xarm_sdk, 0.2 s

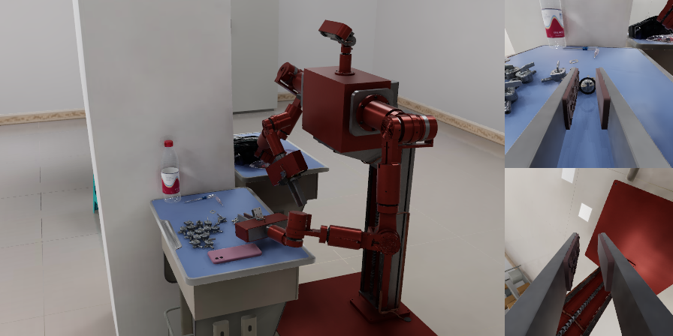R 150 12 30, -23 54 -81, 31 -75 -59, 18. L 389 73 36, 17 -98 -14, -98 -17 0, 15. Camera 943 1677 830, -32 -88 -34, -94 34 0
right.set_servo_cartesian([150.5, 12.4, 30.4, -144.0, 0.0, 22.6])
right.set_gripper_position(160)
left.set_servo_cartesian([389.1, 72.6, 36.4, -178.7, -82.0, -81.3])
left.set_gripper_position(140)

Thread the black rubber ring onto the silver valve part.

right.set_servo_cartesian([154.1, 12.9, 31.7, -144.0, -0.5, 22.5])
right.set_gripper_position(158)
left.set_servo_cartesian([391.0, 68.7, 34.7, -178.1, -82.1, -82.3])
left.set_gripper_position(93)
